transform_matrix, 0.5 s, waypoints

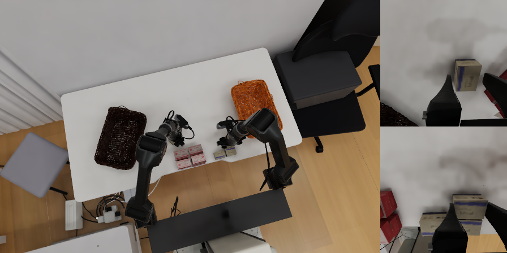R 221 -168 31, 3 3 -100, -1 -100 -3, 51. L 318 97 29, -1 1 -100, -87 -50 1, 58. Camera -56 113 1428, 28 -8 -96, -26 -97 0
right matrix: 1.000 -0.010 0.028 0.221 -0.011 -0.999 0.031 -0.168 0.027 -0.031 -0.999 0.031; gripper: 0.051
left matrix: 0.499 -0.866 -0.013 0.318 -0.866 -0.500 0.008 0.097 -0.014 0.007 -1.000 0.029; gripper: 0.058

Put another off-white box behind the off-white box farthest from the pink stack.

right matrix: 1.000 -0.010 0.028 0.221 -0.011 -0.999 0.031 -0.168 0.028 -0.031 -0.999 0.031; gripper: 0.065
left matrix: 0.505 -0.863 -0.011 0.319 -0.863 -0.505 0.005 0.096 -0.010 0.007 -1.000 0.029; gripper: 0.018
